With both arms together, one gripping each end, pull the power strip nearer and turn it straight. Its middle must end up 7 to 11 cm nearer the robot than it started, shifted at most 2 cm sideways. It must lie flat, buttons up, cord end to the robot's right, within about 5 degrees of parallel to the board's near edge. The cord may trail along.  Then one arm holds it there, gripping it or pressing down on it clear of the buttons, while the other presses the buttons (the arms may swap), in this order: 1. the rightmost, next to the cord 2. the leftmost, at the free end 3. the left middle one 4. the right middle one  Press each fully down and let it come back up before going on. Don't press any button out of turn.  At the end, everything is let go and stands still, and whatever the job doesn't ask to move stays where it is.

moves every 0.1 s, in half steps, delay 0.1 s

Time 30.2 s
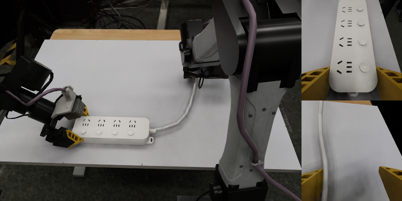C551 R548637392545571555589468468093 L454639339573568496494501400067

R550490509500504494500 L478534482489500509490
R552488523499504493500 L478534482488500511490
R552482544500504494500 L477534480488500511490
R556480557500504494500 L477534480488500511490
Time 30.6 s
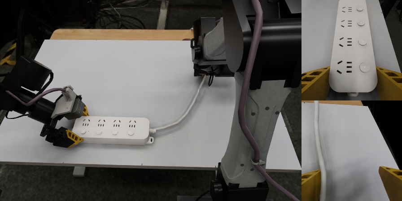C551 R557636394548570553587466465093 L454639339573568496494501400067

R567480564500504494500 L478534482488500511490
R576482569503504495500 L478534482488500511490
R582486572503504495500 L478534482489500509490
R582492575502502496500 L478534482489500509490
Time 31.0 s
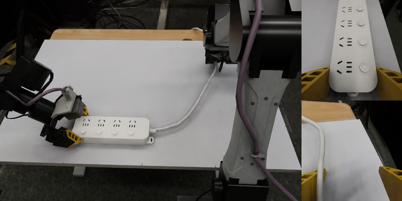C551 R568634405552568551585465460093 L454639339573568496494501400067

R586496571502500499500 L477534480488500511490
R592498568502500499500 L477534480488500511490
R606498553503502497500 L477534480488500511490
R616492547507504496500 L478534482489502509490
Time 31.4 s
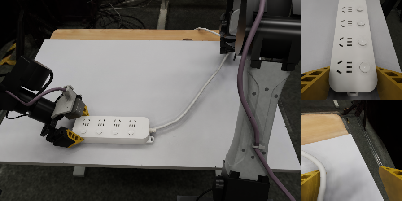C551 R582635416554568550584465457093 L454639339573568496495501400067

R623484533507506496500 L477534480489502509490
R617484527507506496500 L477534480488502511490
R612478518510506496500 L479532476488504511490
R618470510513510494500 L478532472489506509490
